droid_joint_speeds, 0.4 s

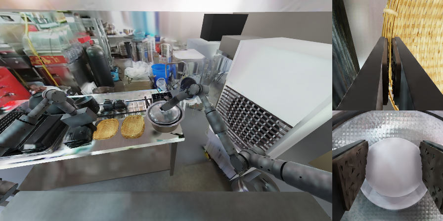R joints 146 -111 -76 -66 20 76 -30, 697 12 148, 42 52 -74, 78 -63 0, 39. L joints 66 78 -92 -92 -48 99 -34, 555 468 76, 11 -24 -96, 15 -95 26, 2. Torso joints 222. Base. Camera 81 0 655, 75 0 -66, 0 -100 1

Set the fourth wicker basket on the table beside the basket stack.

[0.00, 0.00, 0.00, 0.00, 0.00, 0.00, 0.00, 0.59, 0.03, 0.02, 0.00, -0.01, 0.02, -0.02, 0.00, 1.00, 0.000, 0.000, 0.000, 0.000]
